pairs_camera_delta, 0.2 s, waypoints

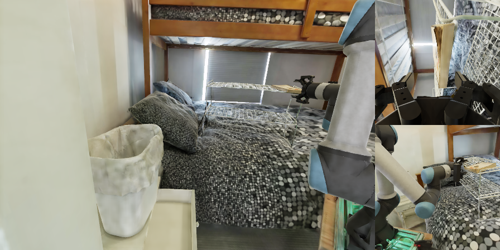R 574 -194 963, -21 -27 94, -4 96 27, 65. Camera 475, 3 -94 -33

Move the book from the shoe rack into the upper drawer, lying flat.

position x=-1 y=+3 z=+6 rotation rx=+1.0 ry=+0.1 rz=+0.1 grip=+1
